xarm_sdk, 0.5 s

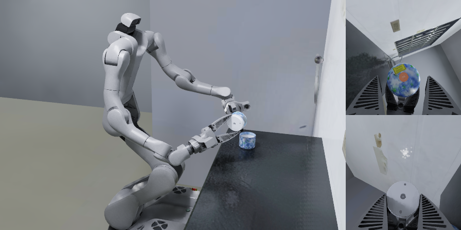R 429 -134 204, 72 59 38, 47 -2 -88, 81. L 444 -82 212, 27 -96 8, -36 -2 93, 118. Base. Camera 659 -1848 874, -28 90 -34, 95 30 0
right.set_servo_cartesian([428.6, -133.9, 203.9, -66.9, -16.8, -57.8])
right.set_gripper_position(575)
left.set_servo_cartesian([444.1, -81.5, 212.1, 84.9, -20.7, 17.6])
left.set_gripper_position(839)
base.move(0.0, 0.0, 0.0)

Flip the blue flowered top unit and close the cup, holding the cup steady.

right.set_servo_cartesian([427.7, -131.1, 204.0, -66.8, -16.8, -57.6])
right.set_gripper_position(524)
left.set_servo_cartesian([444.1, -81.5, 212.4, 84.8, -20.6, 17.6])
left.set_gripper_position(805)
base.move(-0.1, 0.0, 0.0)
